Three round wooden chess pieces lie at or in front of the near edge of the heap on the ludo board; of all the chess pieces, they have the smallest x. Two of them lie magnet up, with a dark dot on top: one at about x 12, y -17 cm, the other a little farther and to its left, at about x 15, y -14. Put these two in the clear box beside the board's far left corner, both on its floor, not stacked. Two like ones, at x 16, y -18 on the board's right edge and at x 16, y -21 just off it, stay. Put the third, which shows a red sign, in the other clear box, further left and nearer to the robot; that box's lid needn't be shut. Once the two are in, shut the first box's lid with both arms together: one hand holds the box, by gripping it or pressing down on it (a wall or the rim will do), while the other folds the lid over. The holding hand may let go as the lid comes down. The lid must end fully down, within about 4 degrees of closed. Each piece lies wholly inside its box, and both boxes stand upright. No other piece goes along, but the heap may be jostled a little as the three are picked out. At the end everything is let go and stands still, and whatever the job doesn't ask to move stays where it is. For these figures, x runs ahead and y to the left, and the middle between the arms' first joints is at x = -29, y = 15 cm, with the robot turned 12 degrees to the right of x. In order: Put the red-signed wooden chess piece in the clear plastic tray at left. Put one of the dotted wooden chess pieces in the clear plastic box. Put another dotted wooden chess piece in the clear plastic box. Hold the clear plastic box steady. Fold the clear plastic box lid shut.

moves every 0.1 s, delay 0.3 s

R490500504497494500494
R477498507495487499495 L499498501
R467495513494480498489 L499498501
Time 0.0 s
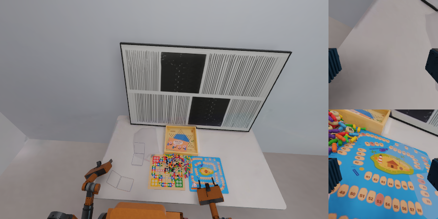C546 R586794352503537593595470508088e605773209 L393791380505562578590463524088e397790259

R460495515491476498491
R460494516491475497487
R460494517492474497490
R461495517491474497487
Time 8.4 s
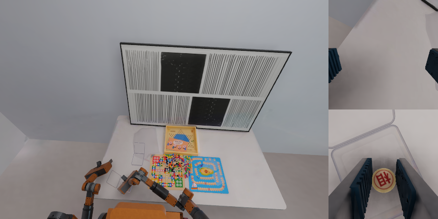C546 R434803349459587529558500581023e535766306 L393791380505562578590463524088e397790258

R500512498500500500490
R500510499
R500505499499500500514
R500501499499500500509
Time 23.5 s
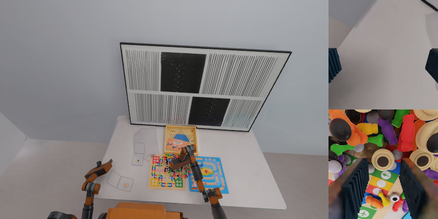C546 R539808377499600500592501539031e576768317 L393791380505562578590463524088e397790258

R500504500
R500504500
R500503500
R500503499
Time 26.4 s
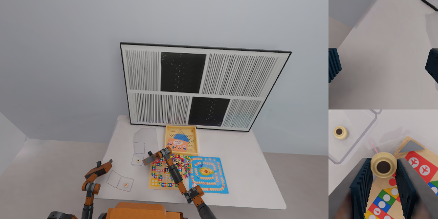C546 R473797394471588538582502557023e545763315 L393791380505562578590463524088e397790258

R468514504504497503490
R482515501
R492508500
R498502500
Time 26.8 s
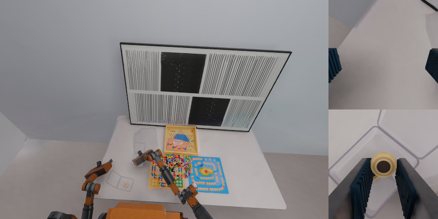C546 R453800398463582545578501562023e537760313 L393791380505562578590463524088e397790258

hold
hold
R497503503
R494507506
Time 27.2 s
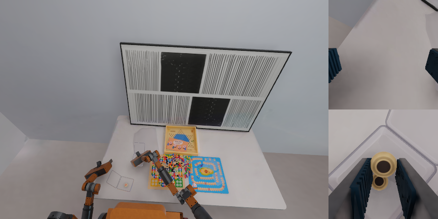C546 R452803398464582545578501562023e534759313 L393791380505562578590463524088e397790258

R493510507
R494512508
R496512506
R497510504
R499505501501500501514
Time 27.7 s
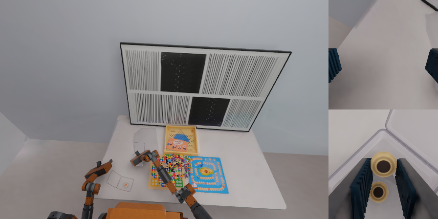C546 R450807402464582545578500562023e533758314 L393791380505562578590463524088e397790258

R500501500501500501508
hold
hold
hold
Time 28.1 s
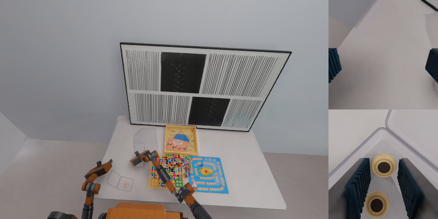C546 R449809402463581546578501562033e532757314 L393791380505562578590463524088e397790258

hold
R500493500 L507496506497502501500
R500486500 L514492512495503502500
R499481499501494502500 L524481525492505503489
R499479498502488504500 L532477532488507504489
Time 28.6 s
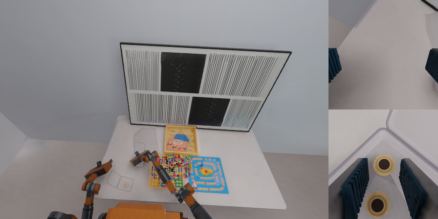C546 R449808402463581545578501562031e533757314 L395791381505565576590465524088e398789267

R504484494503483506500 L538471540488509505486
R506488488503480508500 L541472542487510505490
R508495484503480508500 L542478543487509505487
R508499482504480508500 L543484544487509506490
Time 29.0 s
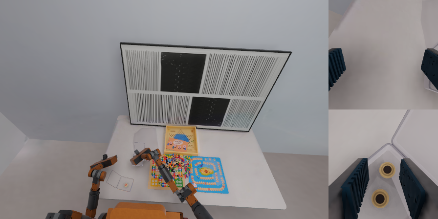C546 R448799401451577541566502575031e538759315 L407784391507577563594474521074e401784291

R509501482504480508493 L545491543486509506486
R509501482503480507493 L544495543486509505490
R509502482503480507494 L544496542485509505487
R508502482503480508500 L544496542485509506490
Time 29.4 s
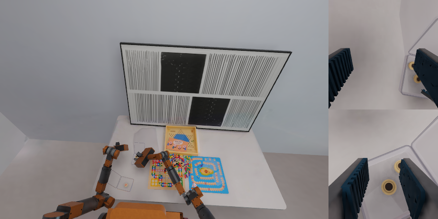C546 R450798393431568527539504592028e547765313 L426779408507589545598486512058e409768321

R506507487503485506500 L541496540487509505487
R504512493502489504500 L538497537488508505491
R502508496501494502500 L525502525491506504493
R501502500 L514504514494504503495
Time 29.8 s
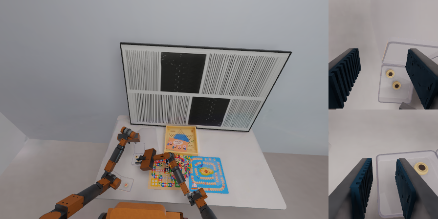C546 R453798386420559510512500599023e553767313 L445780424504597523600496500042e419744340

L506504506496502501500
hold
hold
hold
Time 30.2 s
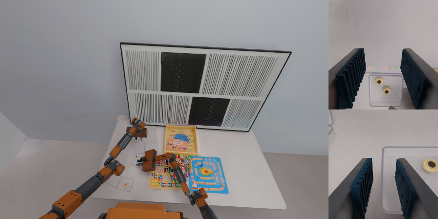C546 R454801384418558506507500600022e553767313 L453782431500599513600500494035e424725349

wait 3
R499506499 L500505499
R499512498 L500509499
R500515498 L499511498
R500515499 L499511499
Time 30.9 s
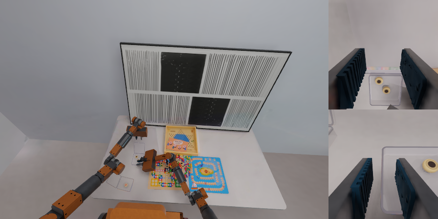C546 R453801385418557506507500600022e553768313 L453782431501599513600500493035e425723350

R500508499499500500477 L500512499
R500502499499500500477 L500511499
R500500500500500500487 L500510500
L500510500
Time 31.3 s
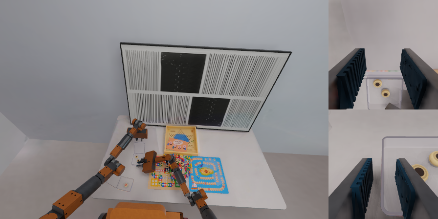C546 R454807384418558506507500600013e553768312 L453786431501599513600500493035e425726349

L499506500
hold
hold
hold
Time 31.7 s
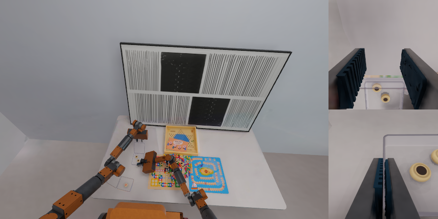C546 R453807384418558506507500600002e553768312 L453790430501599513600500493035e425727349

L500497493
L500494487
L500494486
L500494487
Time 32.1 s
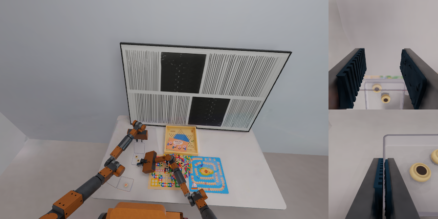C546 R453807384418558506507500600001e553768312 L453789429501599513600500493035e425729348

L500493482
L500492477
L500496474
L500498473
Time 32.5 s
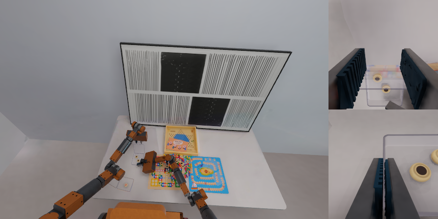C546 R453807384418558505507500600001e553768312 L453786423501599513600500493035e424736344

L500503474
L500505475
L500508477
L500509478
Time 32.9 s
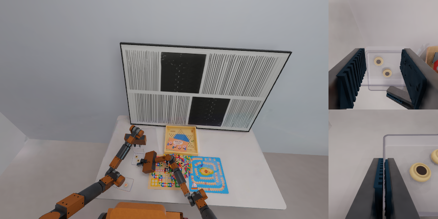C546 R453807384418558506507500600001e553768312 L451785412501599513600500493035e424746338

L500510481
L501511484
R499500500500500500514 L501511487
R499500500500500500508 L500511488
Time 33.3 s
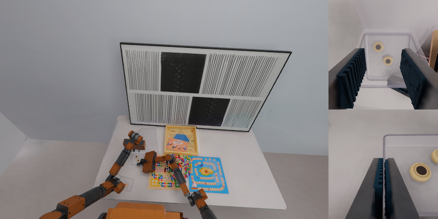C546 R453807384418558506507500600001e553768312 L451788403501599513600500493035e424754332

R502494500 L500510490
R505489500 L500510491
R513490498 L500510491
R520492496 L500511491
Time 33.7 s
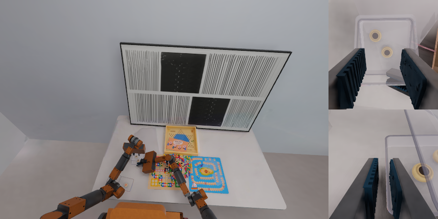C546 R453806384418558505507501600009e553768312 L451792398501599513600500493035e424759327

R527496494 L500513491
R532497493 L499514491
R534496495500501500506 L500515492
R534493497500501500506 L500515494
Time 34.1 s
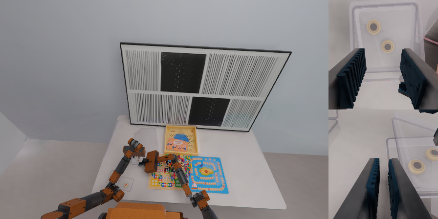C546 R461802382418557505507500600008e559771310 L451797394501599513600500493035e423763324

R530490498500500500521 L500513496e493507494
R526487499500500500518 L500511497
R519488500500500500527 L499507498
R514490500500500500518 L499504498
